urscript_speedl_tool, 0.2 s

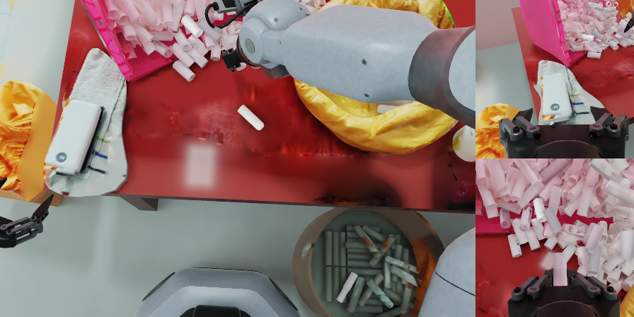R -1 807 431, -18 91 37, 88 -2 47, 21. L -373 761 149, 25 57 78, 95 3 -32, 90. Camera 907, 0 97 26, 100 0 0

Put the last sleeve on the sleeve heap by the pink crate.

speedl(in_tool([0.098, 0.059, 0.069, -0.24, 0.14, 0.58]), a=5) # right
rq_move(255) # right
speedl(in_tool([0.000, 0.000, 0.000, 0.00, 0.00, 0.00]), a=5) # left
rq_move(0) # left
